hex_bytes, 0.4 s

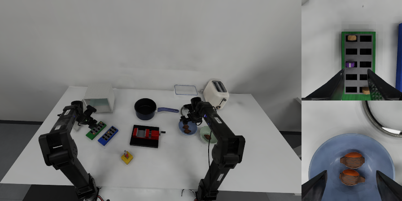R 289 734 478, -5 97 24, 98 0 21, 62. L -368 753 460, 16 95 28, 85 0 -52, 29. Camera 824, 2 73 68, 100 -3 0

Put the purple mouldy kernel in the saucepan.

8008008008008008004E683E79E80580474E7F1AFA
